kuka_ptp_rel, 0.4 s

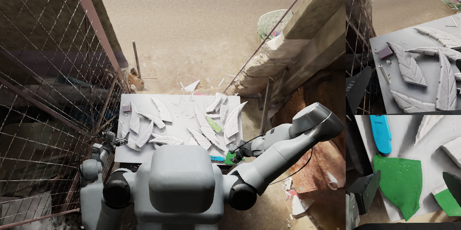R joints -118 -46 11 122 58 5 5, 206 -320 58, 6 20 -98, 96 -27 0, 79. L joints 119 -73 -70 -135 -25 28 35, 298 323 216, 78 -24 -58, -28 -96 2, 100. Camera 6 13 1389, 31 2 -95, 3 -100 -1

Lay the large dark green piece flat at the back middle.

R: PTP_REL {A1 -1.66, A2 -0.87, A3 0.07, A4 0.06, A5 -3.98, A6 0.21, A7 1.03}
R: GRIP(79.7)
